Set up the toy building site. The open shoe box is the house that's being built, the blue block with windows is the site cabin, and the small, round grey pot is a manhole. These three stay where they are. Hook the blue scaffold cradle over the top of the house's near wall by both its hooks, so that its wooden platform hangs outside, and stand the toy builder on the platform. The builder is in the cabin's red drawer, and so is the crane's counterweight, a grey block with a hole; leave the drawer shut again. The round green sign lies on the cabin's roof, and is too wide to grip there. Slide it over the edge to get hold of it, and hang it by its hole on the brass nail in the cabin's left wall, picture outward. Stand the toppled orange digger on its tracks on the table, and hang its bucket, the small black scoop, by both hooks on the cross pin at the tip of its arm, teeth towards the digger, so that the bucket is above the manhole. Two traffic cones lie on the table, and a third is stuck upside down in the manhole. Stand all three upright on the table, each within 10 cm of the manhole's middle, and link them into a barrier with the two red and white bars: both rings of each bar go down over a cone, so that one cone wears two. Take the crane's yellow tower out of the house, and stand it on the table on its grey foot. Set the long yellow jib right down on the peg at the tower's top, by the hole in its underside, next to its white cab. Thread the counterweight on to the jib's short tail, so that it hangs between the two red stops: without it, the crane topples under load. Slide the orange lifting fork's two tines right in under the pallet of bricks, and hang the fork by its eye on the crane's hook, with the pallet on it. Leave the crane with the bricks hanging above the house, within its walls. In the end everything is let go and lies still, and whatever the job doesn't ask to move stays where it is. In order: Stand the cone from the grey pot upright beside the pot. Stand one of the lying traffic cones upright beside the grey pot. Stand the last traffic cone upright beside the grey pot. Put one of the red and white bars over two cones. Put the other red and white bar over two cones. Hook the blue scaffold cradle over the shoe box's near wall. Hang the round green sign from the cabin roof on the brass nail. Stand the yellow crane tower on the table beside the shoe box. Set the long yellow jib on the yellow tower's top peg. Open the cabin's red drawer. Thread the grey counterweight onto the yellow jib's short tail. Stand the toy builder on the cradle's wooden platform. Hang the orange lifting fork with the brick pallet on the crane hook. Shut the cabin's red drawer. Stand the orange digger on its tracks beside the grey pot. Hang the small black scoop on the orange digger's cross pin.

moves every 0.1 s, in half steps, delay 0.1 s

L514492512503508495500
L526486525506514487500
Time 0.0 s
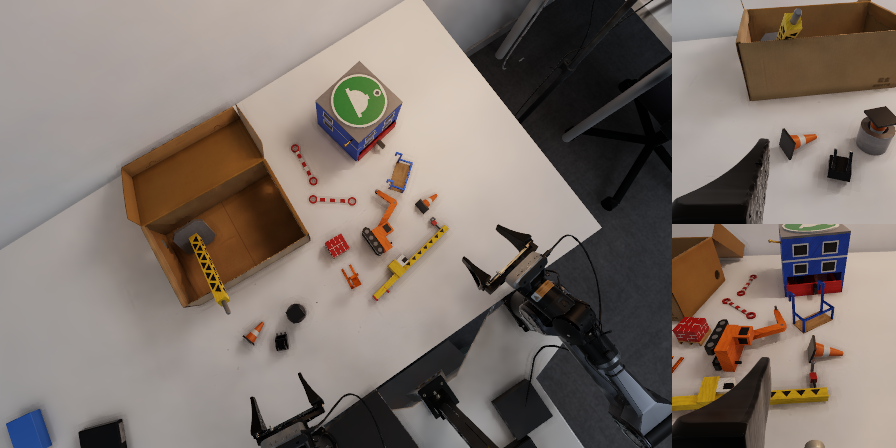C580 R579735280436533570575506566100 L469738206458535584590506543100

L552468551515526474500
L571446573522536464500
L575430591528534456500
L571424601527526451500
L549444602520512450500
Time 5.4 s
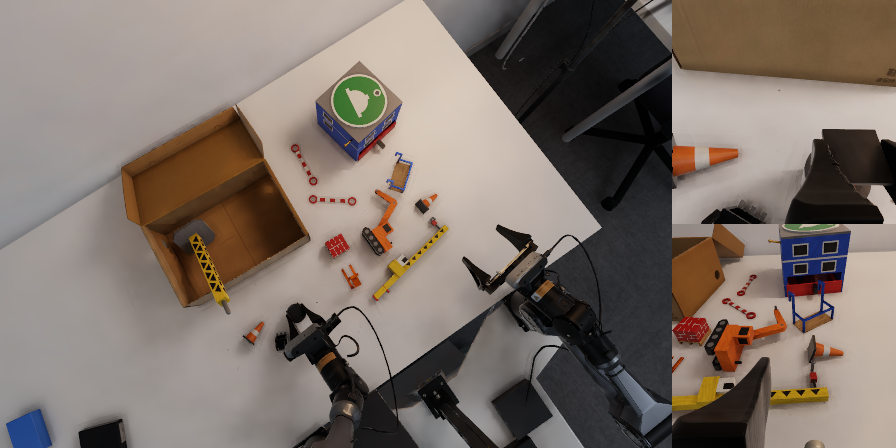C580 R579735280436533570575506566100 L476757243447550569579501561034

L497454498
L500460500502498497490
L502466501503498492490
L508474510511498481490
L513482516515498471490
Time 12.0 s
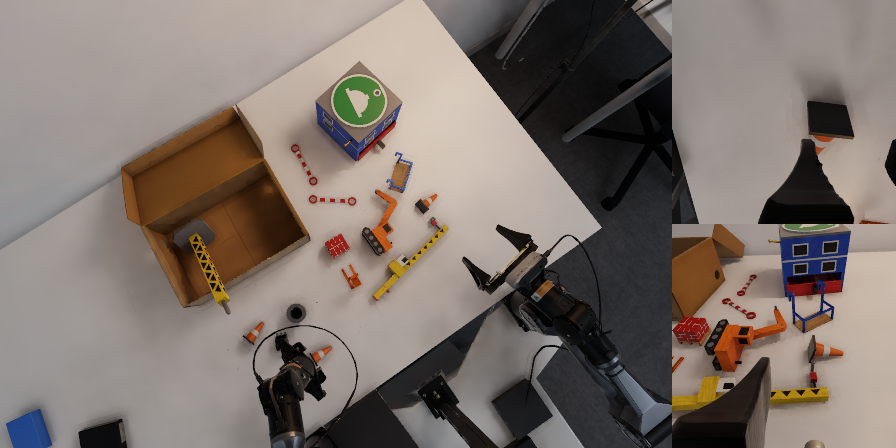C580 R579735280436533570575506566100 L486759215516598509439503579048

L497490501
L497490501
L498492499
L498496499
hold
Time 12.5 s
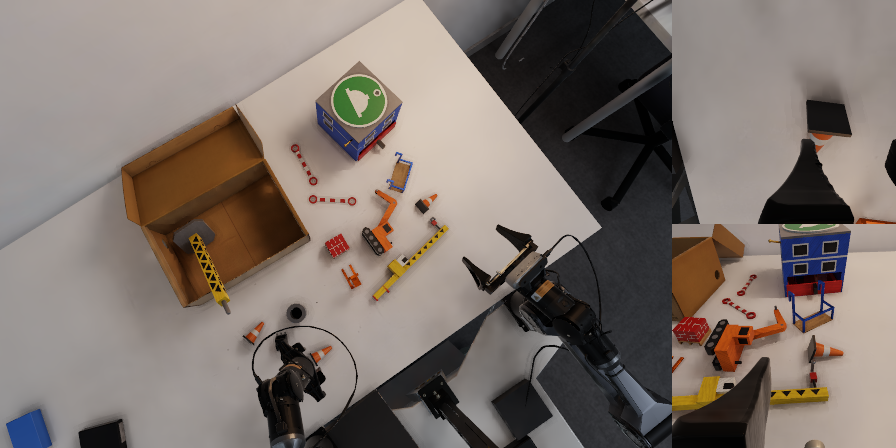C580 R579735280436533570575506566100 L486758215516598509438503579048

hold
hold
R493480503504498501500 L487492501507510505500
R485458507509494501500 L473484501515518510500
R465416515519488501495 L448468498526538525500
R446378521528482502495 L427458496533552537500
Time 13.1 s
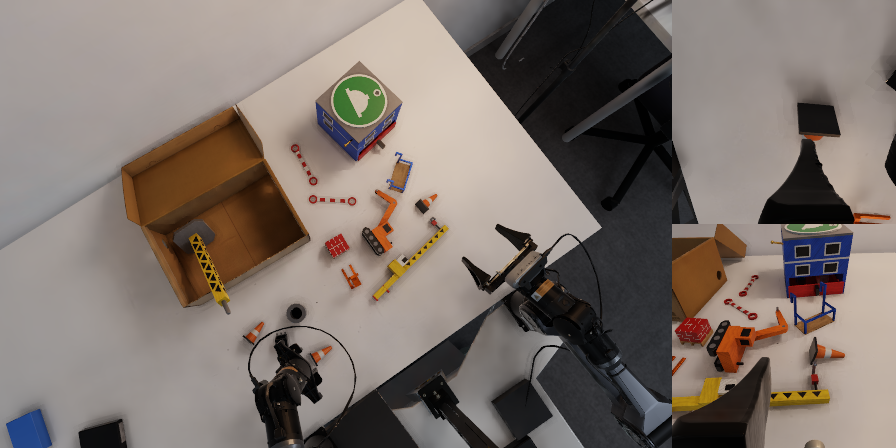C580 R578733281435532569574505567099 L483755216513598514442496581048

R421364523532476503495 L416452488533560550500
R405364522534472504500 L413450481531562558500
R386382511534468504500 L415446475523562565500
R374396503534464504500 L417444472517560570500
R361420486530460502500 L423444464508556576500
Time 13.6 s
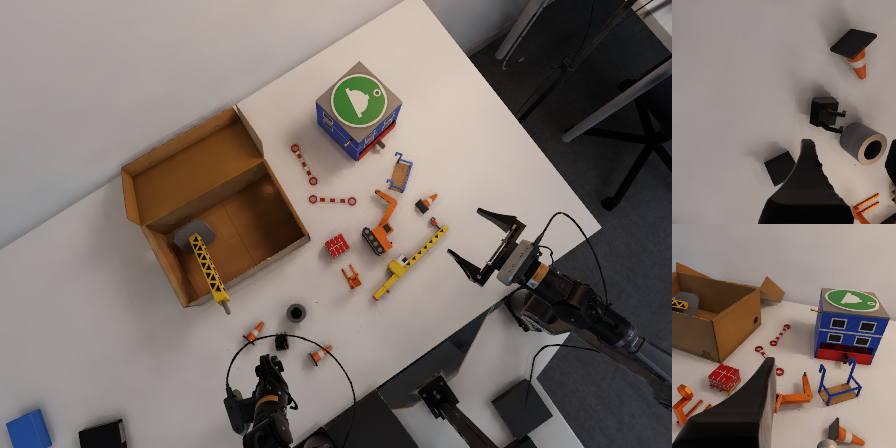C580 R560710284421520558558493581093 L466744212488593534483464592048

R355436475528458502500 L426442459501554579500
R353460459525454503495 L433442453490550581500
R352476446519450504495 L439440451485546582500
R356498427515448503500 L447442446477540582500
R361514416510446502500 L451442444471536580500
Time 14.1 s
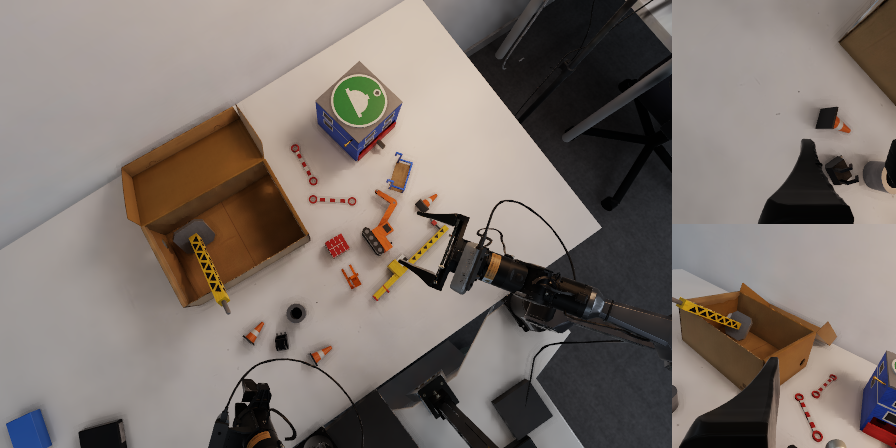C580 R531702278407513535531478592089 L452731202455578543534471589048

R374534408507448500500 L463454455472528566500
R386544401503450499500 L474462467476522552500
R400560394499450497500 L484482484487512530500
R410570391498452496500 L491492496494508515500
R427582391495454494495 L493498503499504509500
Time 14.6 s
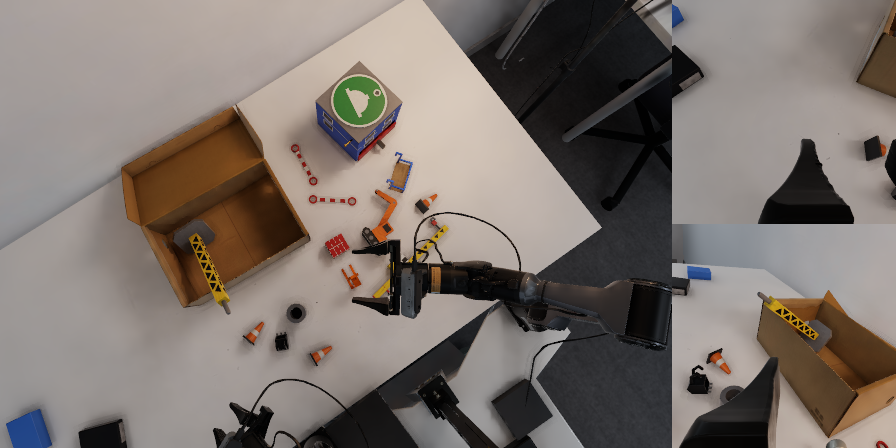C580 R507714260402517501497475597089 L446723194435564541553500585048

R440592390494456491495 L497500508
R456602394491458489500 L497500508
R467608397490460486500 L497500508
R484616404488464482500 L498500506
R495622409488468479500
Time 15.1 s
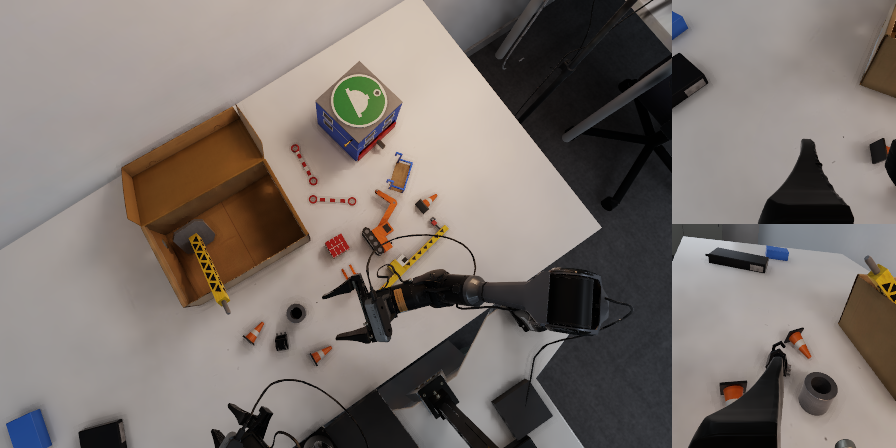C580 R497737239408527472467483593084 L445723194434563541554502584048

R510624419487472476500
R519626428487476476500
R520600446489482480500
R517574461493488485500
R509534477495492494500
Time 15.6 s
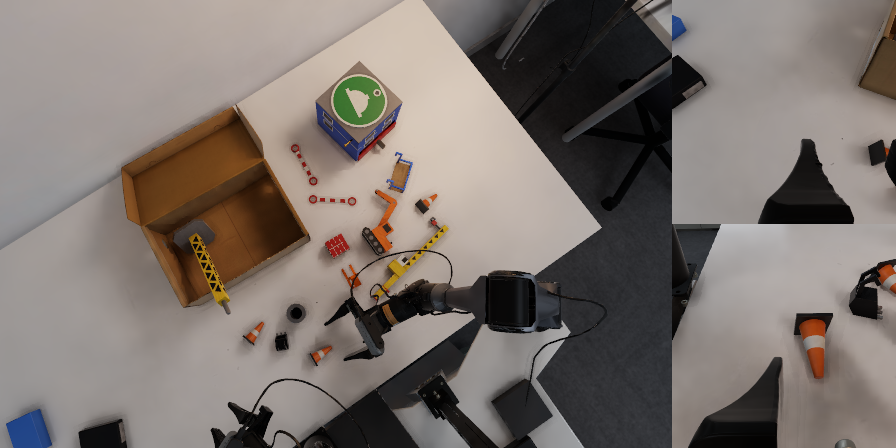C580 R501763225420540456451498587084 L445723194434562542554502584048

R502510487
R498498492
R496494492
R497496493
R496496495
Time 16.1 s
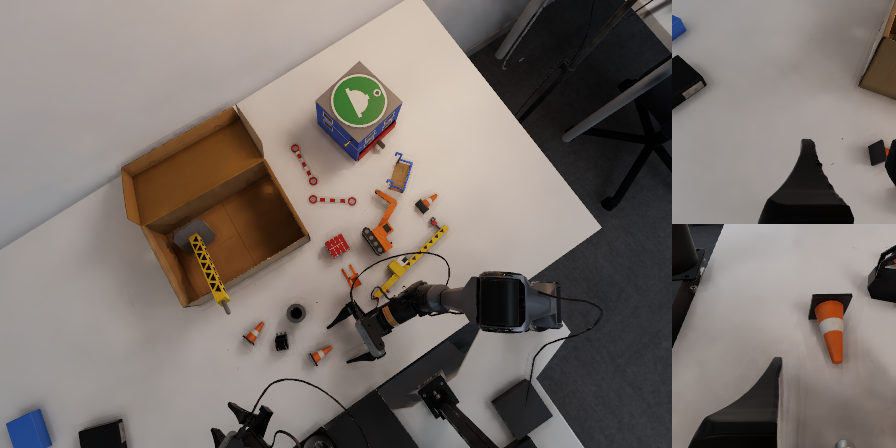C580 R502766224422542454449500586084 L445723194433562542554502584048

R498496496
hold
hold
hold
hold
R489504495500500500471
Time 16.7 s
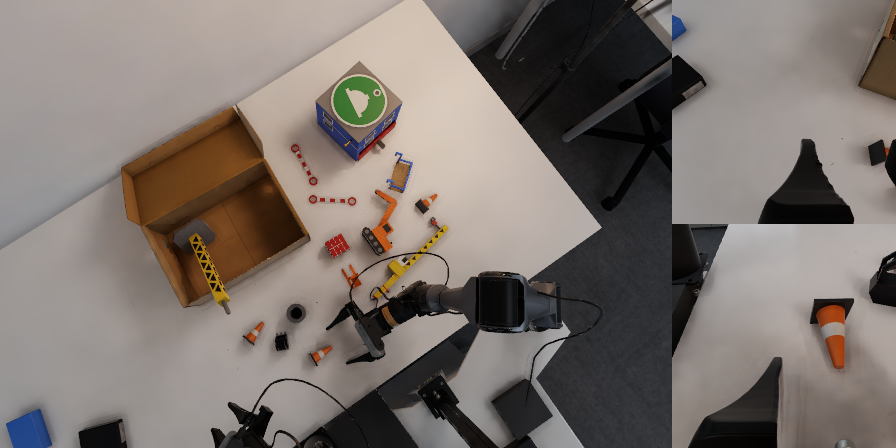C580 R502766223422540453448500586084 L445723194433562542554502584048

R479508488502500501471
R465514481502502501472
R455520476502502501485
R453526480501504498493
R455528481
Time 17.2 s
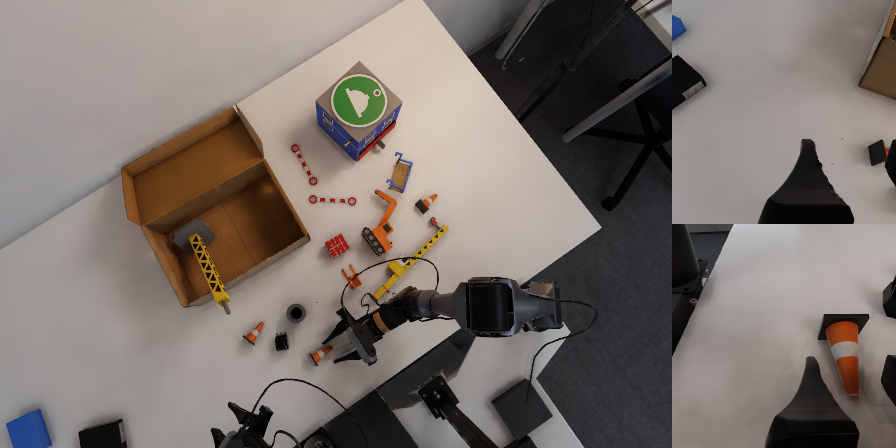C580 R496767219422538451447500585043 L445723194433562542554502584048

R465524488
R474520492
R486514500
R493510503
R498508506
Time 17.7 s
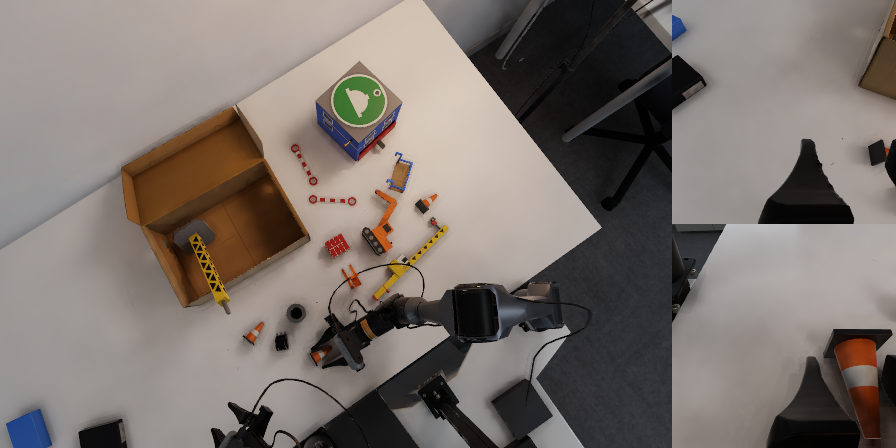C580 R490770215422539451447499585042 L445723194433562542554502584048

R498506506
R500506507502504497487
R500506507502504497487
R499506504501502498494
hold
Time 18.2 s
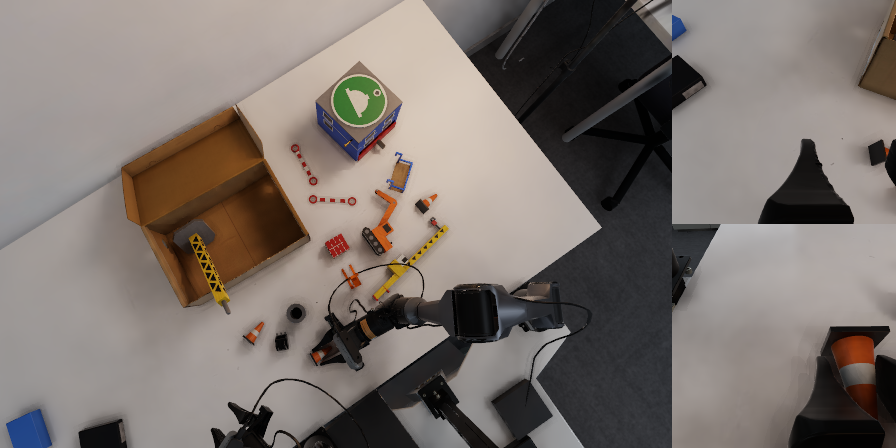C580 R490771216421540453448499586030 L445723194433562542554502584048

hold
hold
R500500500500500500470
R500500500500500500470
R500500500500500500479
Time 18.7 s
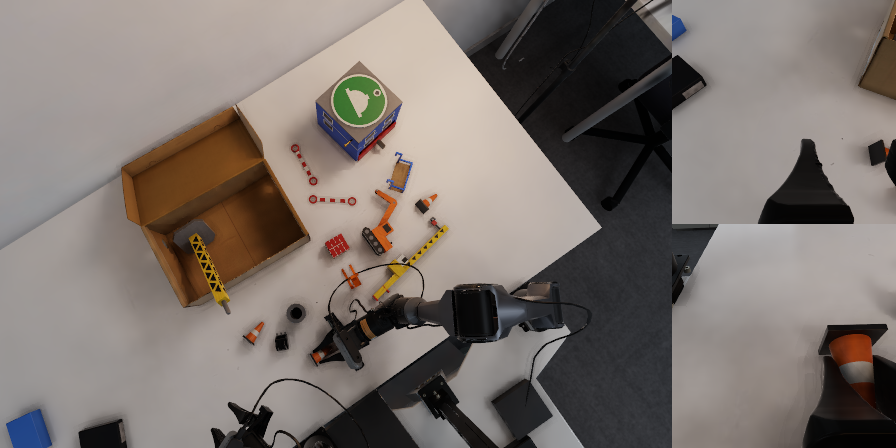C580 R490771216421540453448500586022 L445723194433562542554502584048

R502500501500500500479
R500500500500500500479
R502490501503500499490
R505482503507500500490
R509468516527496504490
R513458524544490506490
R514452536565486508490
R514454544576482509490
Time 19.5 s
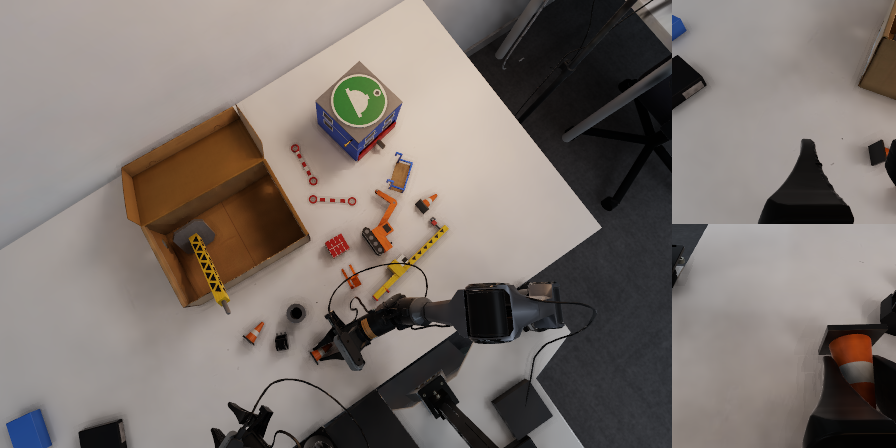C580 R490766219421545458447486584022 L445723194433562542554502584048

R509454550584480512490
R504450551587478512490
R492440553587476512490
R484430552587476512490
R476422556585476510490
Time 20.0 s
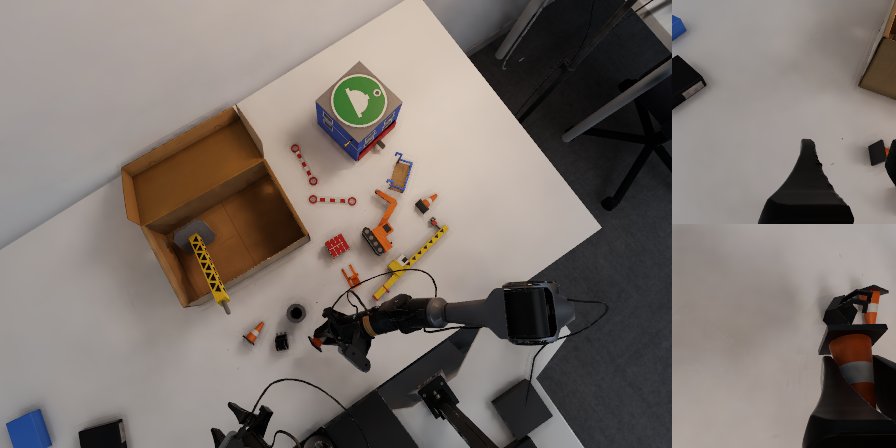C580 R490757230423560476439442554022 L445723194433562542554502584048

R473420557588476507490
R471422560587480502490
R468426560587480497490
R467438562586480489490
R467448565585480483490
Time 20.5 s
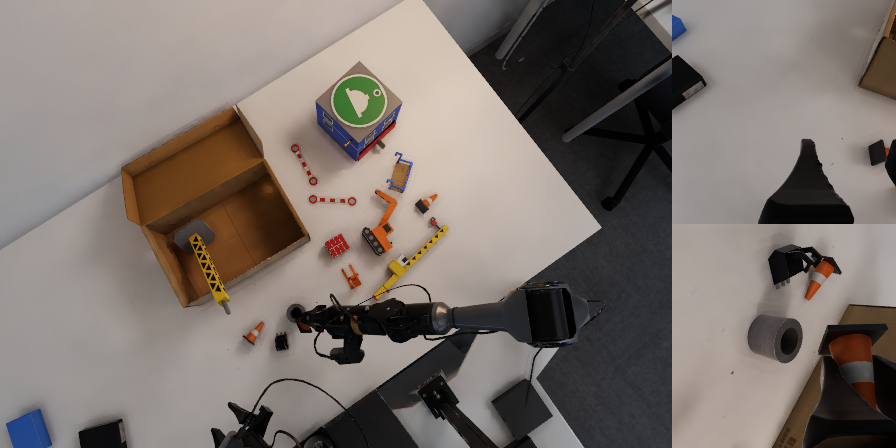C580 R484743242424565501435424501022 L445723194433562542554502584048

R470478564580482473490
R473506564578482464490
R477540565574482454490
R482562565571482447490
R491586562563484441490
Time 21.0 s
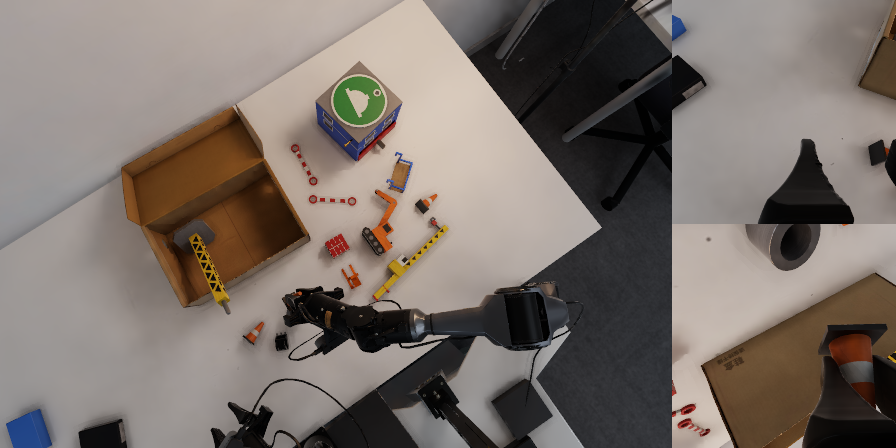C580 R476742254438573528424452456022 L445723194433562542554502584048

R499600560558486438490
R504596547543488449490
R508586535532492461490
R504556519519494479490
R499530512511498491490
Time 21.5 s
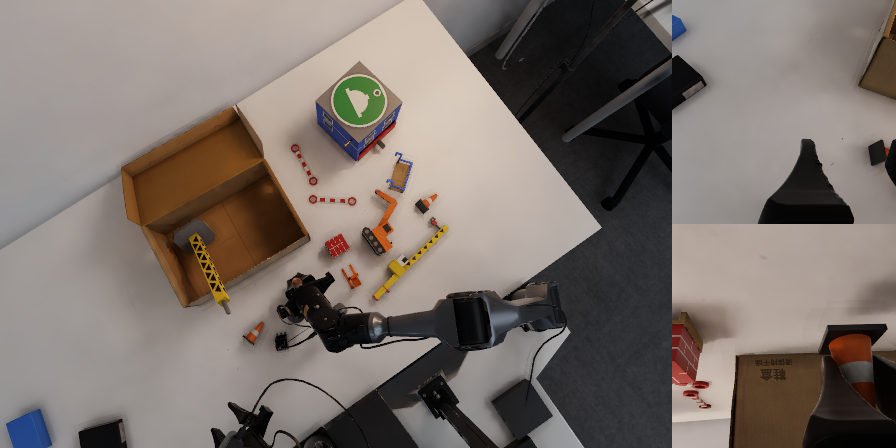C580 R476763262462580546420495441022 L445723194433562542554502584048

R498506506507498497490
R497494505
R498490506
R498490506
R498490506
R498490506
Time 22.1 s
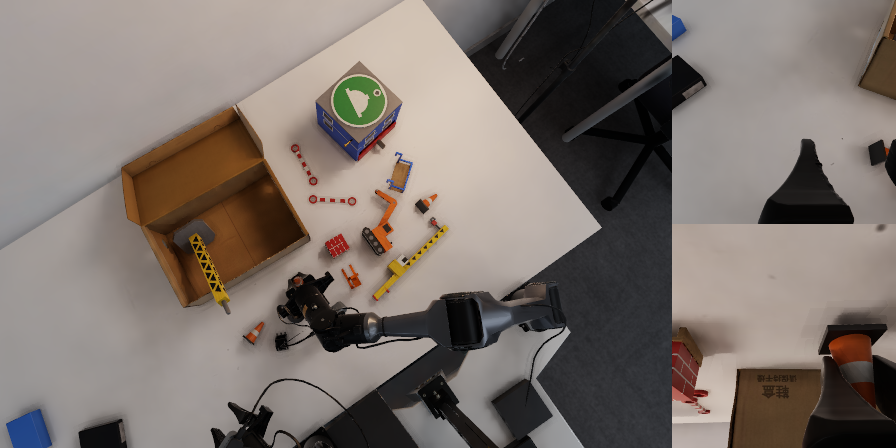C580 R476766263463580547420499440022 L445723194433562542554502584048

R499492504
R501494503
R499494502
R500496500
hold
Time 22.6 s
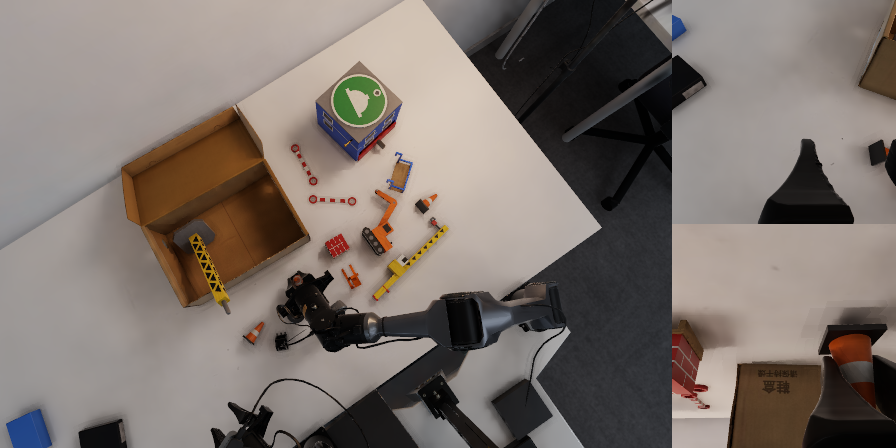C580 R476765264463580548420500439022 L445723194433562542554502584048

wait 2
R502502501
R502504504
R505510506
R507514507501500503490
R507516505
R502516501
R498512499
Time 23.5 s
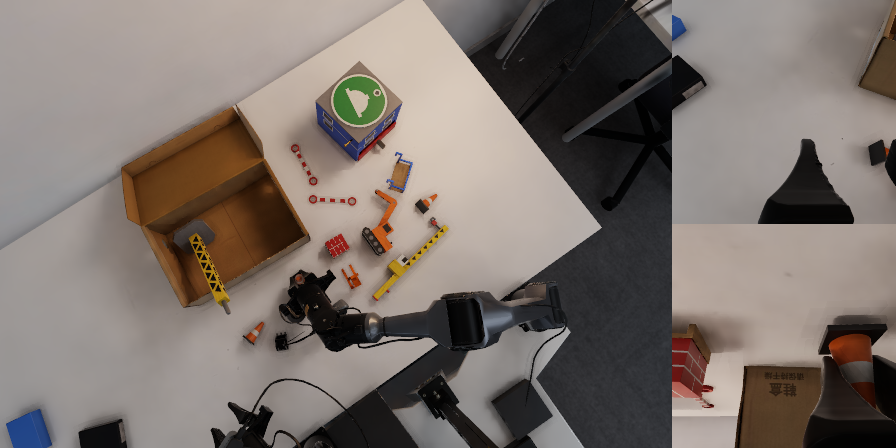C580 R477766264463579549420500440022 L445723194433562542554502584048

R498508499
R500510500
R501510498
R501510498
R501510498
R500508500498498499522
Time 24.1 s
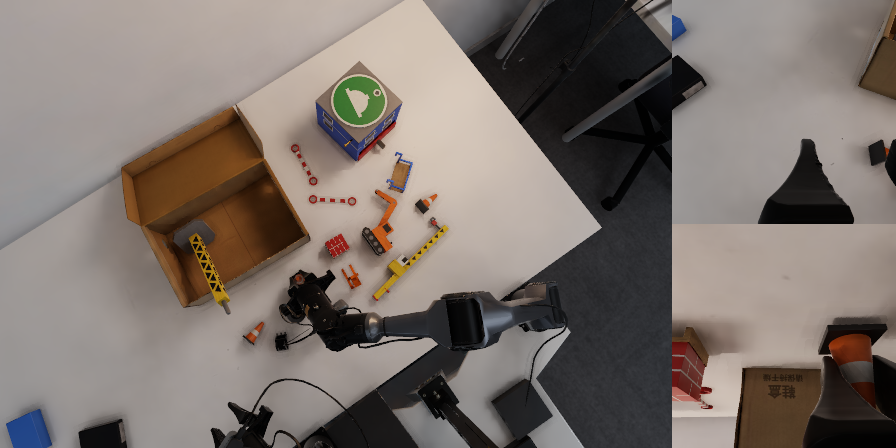C580 R477767264462579549420500440022 L445723194433562542554502584048

R500504500498500499522
R502502501500500500517
R501504503
R502504501
hold
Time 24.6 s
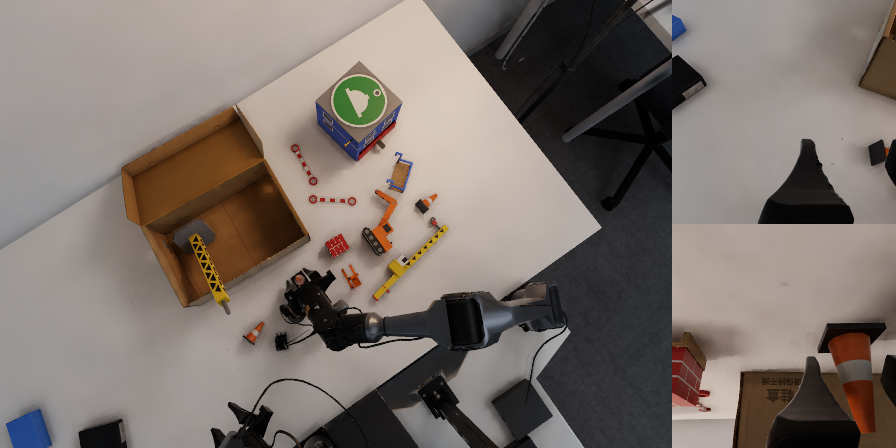C580 R477767264462579548421499439042 L445723194433562542554502584048

hold
R512482489
R522462476
R527444465
R530434457498500499500
R524454468
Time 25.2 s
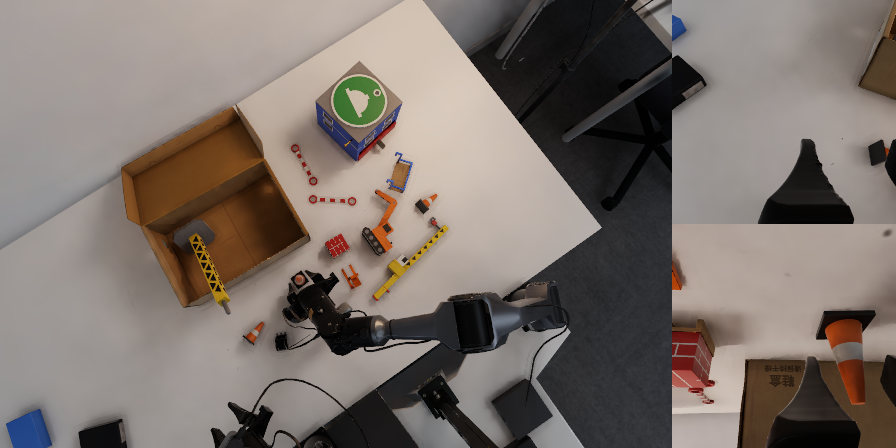C580 R479762261461578548421498439042 L445723194433562542554502584048

R518478481
R513496492
R511502495
R509500497
R508500496
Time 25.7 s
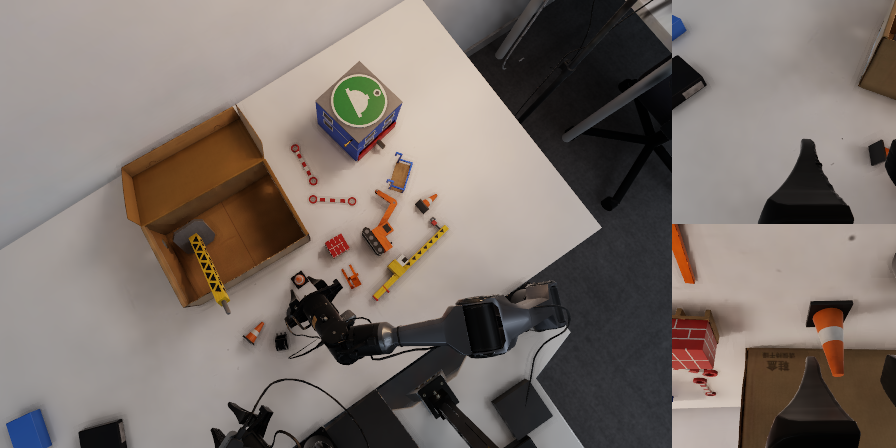C580 R481758258461579548421498439042 L445723194433562542554502584048

R507498497
R504498498
hold
hold
hold
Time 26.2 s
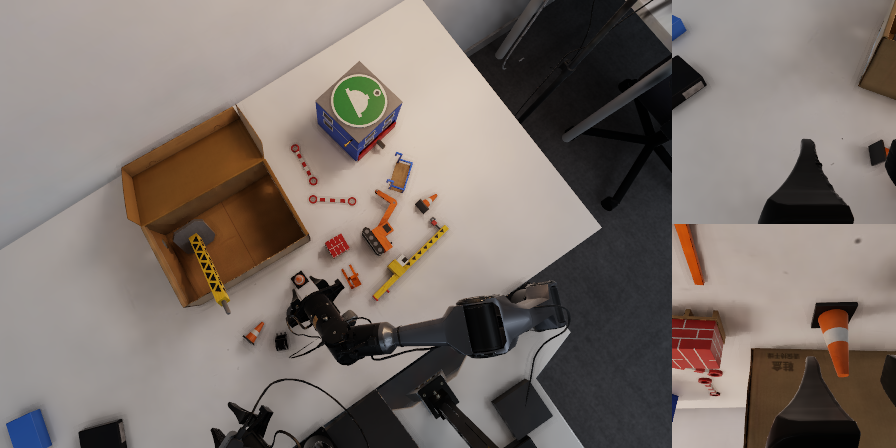C580 R482758258462579548420499440042 L445723194433562542554502584048

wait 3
R505488518497508505500 L507500507508496491506
R512474535493516510500 L514500515517494483506
R525450569484534520500 L526506525531484466508
R535430600478550528500 L534510536541476451505
R548418616473560535500 L531518539543464438507
R558416620472562537500 L525526537539456432505
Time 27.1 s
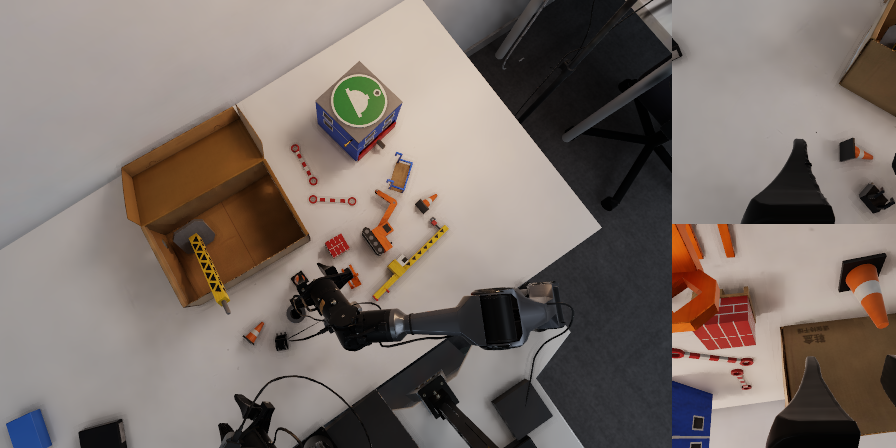C580 R487749269464579549411487456042 L449724198441566546545479587058

R570420614473564539500 L515534535530450428507
R575422610472564541500 L509538533523446428505
R582426603472564544500 L502542536516444428507
R588426598473566547500 L500544539510442429505
R597430589474566548500 L495550545505440430506
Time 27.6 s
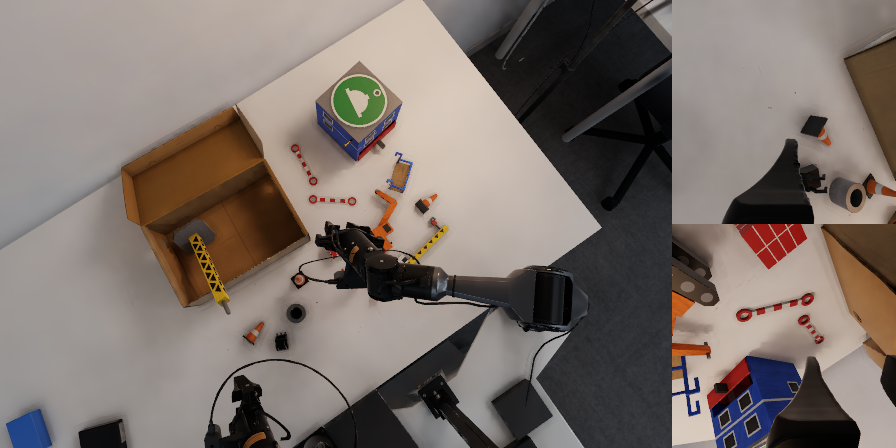C580 R504732292467579551409459503042 L452732204461582541496453588068

R603432583474568548500 L495554550499440431500
R611436575475570551500 L492564560493438432507
R616440568475570553500 L494572569488438433505
R621446557477572555500 L499582582482442439506
R624448549477572557500 L505590588477446442500
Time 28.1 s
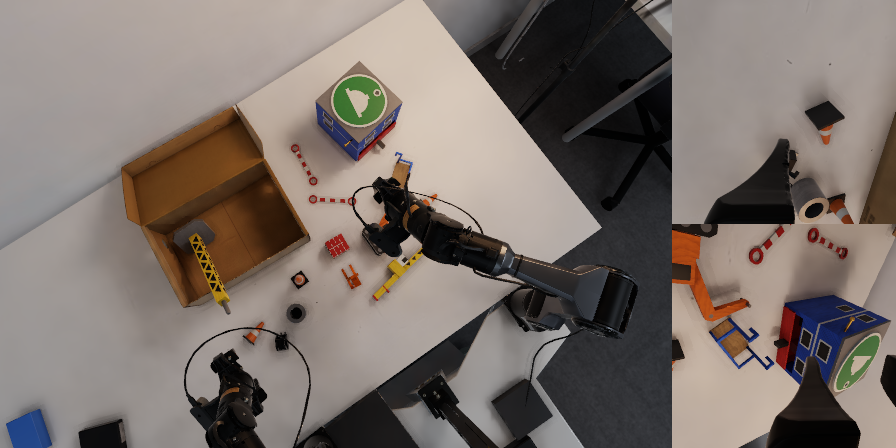C580 R528718308468578555439439551042 L450746216489596525441473576078

R627456537479572558500 L508576576479458456500
R627462527481574560500 L512560560482468466500
R625470516483574559500 L513534531490482479500
R624476508485574560500 L510514514494490488500
R619486497487572561500 L507504505497496493500
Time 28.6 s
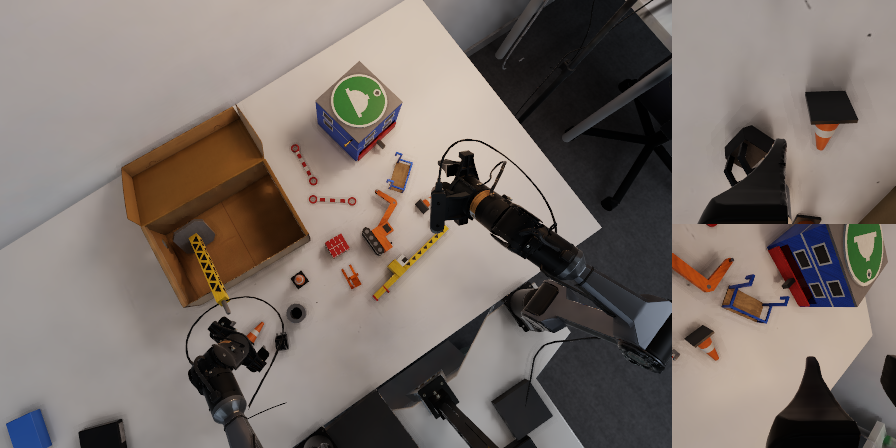C580 R557710313471574561499436577042 L450759228507599513421497561080

R614492489487572561500 L508500503499498494500
R607502482488572562500 L506502502
R604510477490572564500 L506502502
R595520471494572564500 L504502501
R590526468494570564500
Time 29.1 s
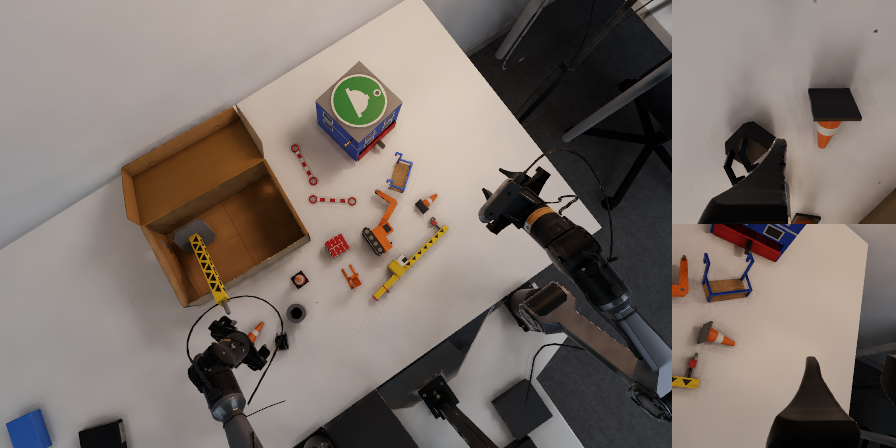C580 R582712308477569568560455566042 L450759229508599513420499560080

R582534467497570564500
R576540465498568562500
R557536474501558552500
R543526484503546541500
R519510496505526525500
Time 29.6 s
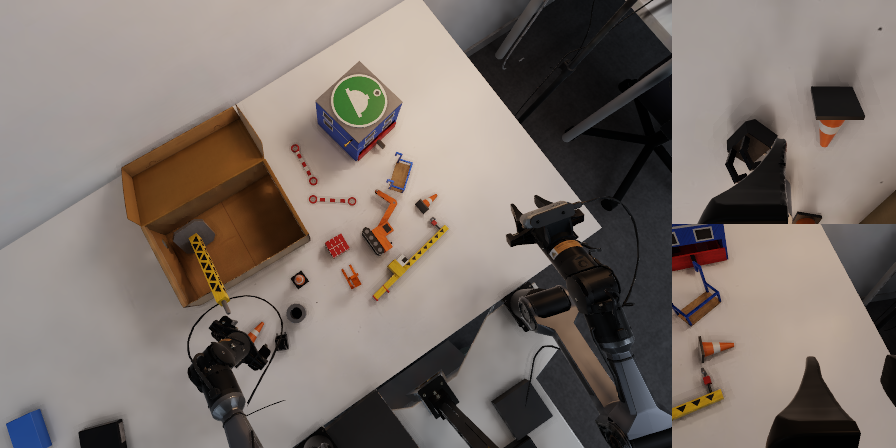C580 R598720299485564575595487530042 L451759229509599513420500560080

R509498504505514513500
R502490508505504506500
R500488510507502505500
R499490509505502503500
R498490510506502502500
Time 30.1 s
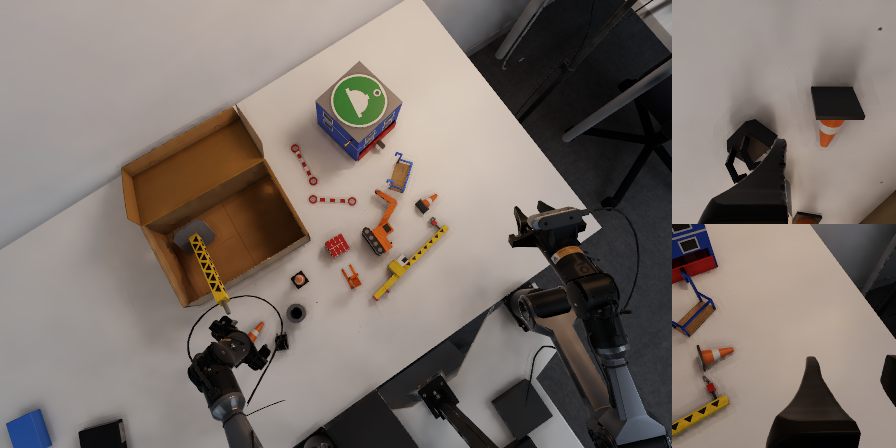C580 R600722298486563576597495522042 L451759229509599513420500560080

R500492507
R501494506
R502498504
hold
hold
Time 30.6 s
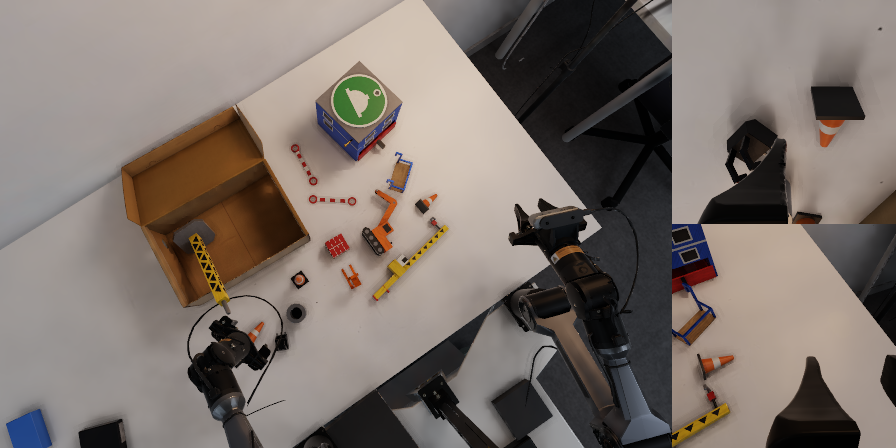C580 R600720299486561578598495521042 L451759229509599513420500560080

hold
hold
L503510502500500500475
L505520503500500500475
L507536507500500500473
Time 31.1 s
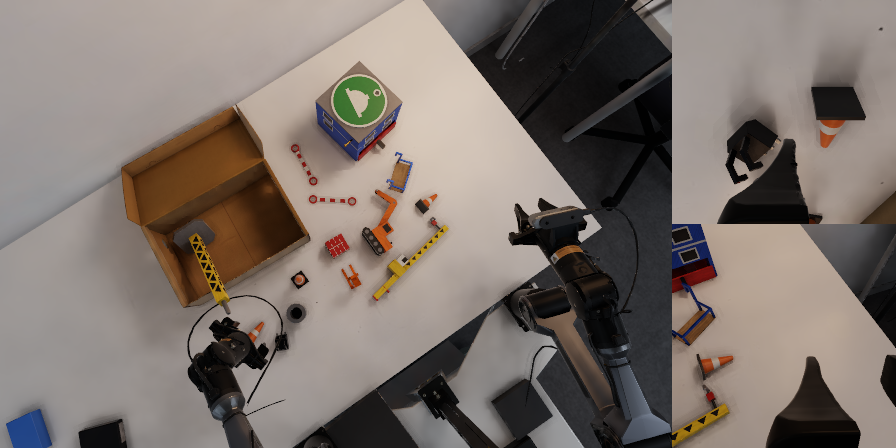C580 R600720299487561578598495521042 L451760229510599513420500560064

L512548508499500502485
L512556508501500503493
L510558507
L507548505
L505536503
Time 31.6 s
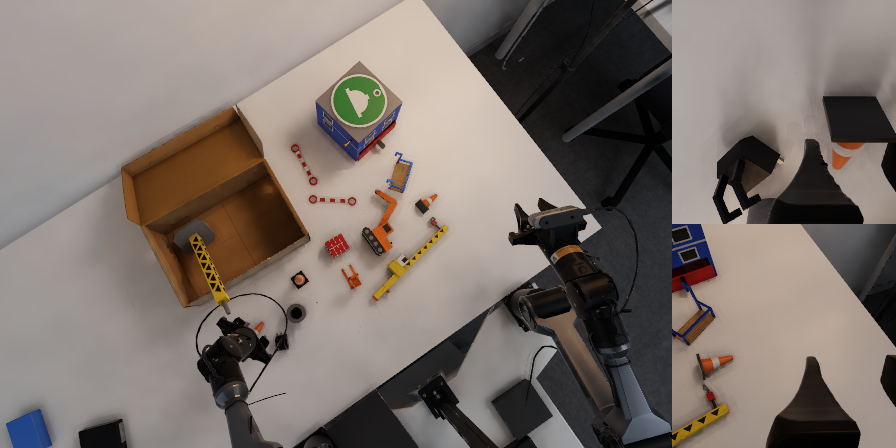C580 R600721299487561578598495521042 L452769230509599512420500560044

L503520502
L504512501
L504508498
L504506498
L504506498500502500486
